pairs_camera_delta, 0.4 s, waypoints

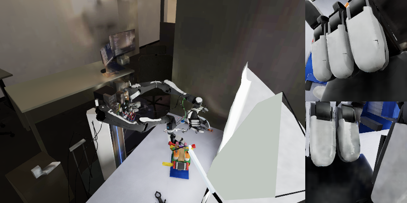R 239 348 1380, 56 59 -59, 26 -80 -55, 29, tips 33 102 75, 35 47 79, 22 77 10, 38 76 -3, 52 74 -17. L 356 184 1206, 58 77 -25, -78 44 -44, 41, tips 32 -102 76, 33 -34 78, 21 -71 12, 35 -70 -1, 51 -70 -13. Camera 1092, 0 -85 -53

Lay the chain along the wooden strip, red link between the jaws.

R: position x=-44 y=-26 z=+18 rotation rx=-0.3 ry=-0.4 rz=-0.2 grip=+6 thumb thumb_x=+0 thumb_y=+0 thumb_z=+0 index index_x=+0 index_y=+0 index_z=+0 middle middle_x=+0 middle_y=+0 middle_z=+0 ring ring_x=+0 ring_y=+0 ring_z=+0 | L: position x=+40 y=-115 z=+42 rotation rx=-21.1 ry=-19.1 rz=+2.8 grip=-3 ring ring_x=+0 ring_y=+0 ring_z=+0
